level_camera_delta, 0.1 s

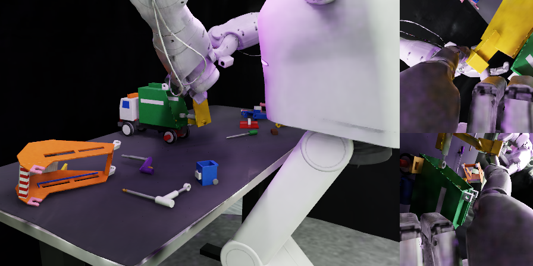R -13 156 1255, 2 53 -85, 76 -56 -33, 92, tips -52 -42 201, -53 -150 200, -18 -75 99, 1 -78 91, 19 -87 80. L -1 139 1103, 45 50 74, -86 -1 52, 24, tips -42 80 196, -42 113 197, -17 75 101, 3 76 93, 21 82 84. Camera 338, 0 26 97, 100 0 0

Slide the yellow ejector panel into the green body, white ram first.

R500500500500500500502t500500500i500501500 L497500503500500500476i500500500
